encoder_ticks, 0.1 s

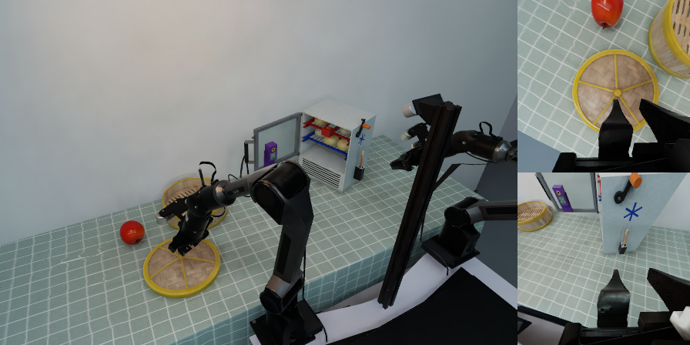R joints 4 42 -28 12 34 -17, 224 -254 202, 72 19 -66, 26 -96 0, 52. L joints 25 85 -43 -1 28 0, 286 438 89, 34 18 -92, 44 -90 -1, 41. Camera -441 580 841, 73 -37 -58, -45 -89 0
2089,2521,1729,2188,2439,1852,52,2328,3017,1560,2038,2369,2046,41

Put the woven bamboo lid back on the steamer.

2089,2521,1729,2188,2439,1852,52,2353,3009,1569,2010,2349,2080,40
